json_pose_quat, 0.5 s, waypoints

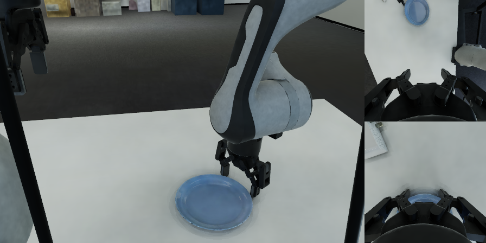R 413 -141 10, -1 1 -100, -82 -58 0, 85. L 324 245 330, -3 1 -100, -100 2 3, 85. Camera -131 41 499, 87 -7 -49, -8 -100 0
{"right": {"position": [0.413, -0.141, 0.010], "rotation": [0.003, -0.888, 0.460, 0.007], "gripper": 0.085}, "left": {"position": [0.324, 0.245, 0.330], "rotation": [0.004, 0.699, -0.715, -0.014], "gripper": 0.085}}

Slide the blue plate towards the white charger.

{"right": {"position": [0.373, -0.095, 0.016], "rotation": [0.002, -0.882, 0.471, 0.001]}}
